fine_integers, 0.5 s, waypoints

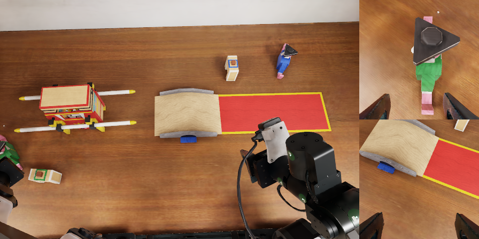R 215 -158 207, 62 26 -74, 38 -92 -1, 65. L 218 525 73, 54 44 -72, 63 -78 -1, 49. Camera 66 30 793, 36 -1 -93, -3 -100 0
21494,-15751,20711,-27479,-5451,-10570,6529,21754,52511,7320,-25424,-8881,-10289,4873

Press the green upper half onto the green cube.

21526,-15717,20637,-27536,-5482,-10392,6564,23162,52350,6785,-25672,-8559,-10582,5008
